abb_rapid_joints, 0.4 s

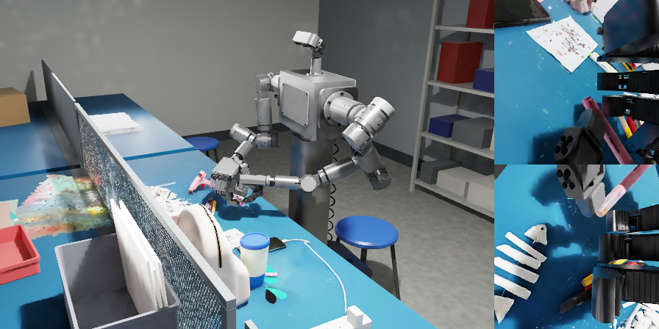R joints -93 91 -152 113 149 46 25, 342 -34 58, -24 8 -97, -96 -14 23, 5, tips -60 -79 125, -61 -98 122, -31 -93 94, -5 -90 65. L joints -47 -115 -68 99 -121 -27 4, 349 68 65, 19 8 -98, 98 -7 19, 7, tips -57 98 110, -56 114 113, -29 128 117, -11 105 32. Camera 904 1675 855, -32 -88 -34, -94 34 0
T_ROB_R: MoveAbsJ [-93.5,91.4,-152.1,112.5,149.3,46.4,25.1], vmax, fine, tool0;
T_ROB_R: g_MoveTo 4.9;
T_ROB_R: Set_thumb [-60.1,-78.9,125.3];
T_ROB_R: Set_index [-61.1,-97.8,122.3];
T_ROB_R: Set_middle [-31.4,-92.7,93.9];
T_ROB_R: Set_ring [-5.3,-90.3,65.4];
T_ROB_L: MoveAbsJ [-46.6,-115.1,-67.5,98.6,-120.8,-27.2,4.0], vmax, fine, tool0;
T_ROB_L: g_MoveTo 6.9;
T_ROB_L: Set_thumb [-57.1,98.5,109.7];
T_ROB_L: Set_index [-56.5,113.9,112.7];
T_ROB_L: Set_middle [-29.3,127.9,116.6];
T_ROB_L: Set_ring [-11.0,104.8,32.4];

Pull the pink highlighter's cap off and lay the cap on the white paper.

T_ROB_R: MoveAbsJ [-93.9,91.0,-151.3,113.1,150.3,46.2,23.9], vmax, fine, tool0;
T_ROB_R: g_MoveTo 2.6;
T_ROB_R: Set_index [-61.4,-98.6,123.0];
T_ROB_R: Set_middle [-31.6,-94.6,97.4];
T_ROB_R: Set_ring [-5.4,-90.1,64.7];
T_ROB_L: MoveAbsJ [-46.5,-115.2,-67.4,98.5,-120.8,-27.1,3.9], vmax, fine, tool0;
T_ROB_L: g_MoveTo 6.8;
T_ROB_L: Set_thumb [-56.9,98.8,109.4];
T_ROB_L: Set_index [-56.5,114.1,112.8];
T_ROB_L: Set_middle [-29.2,127.7,116.5];
T_ROB_L: Set_ring [-11.1,104.8,32.4];
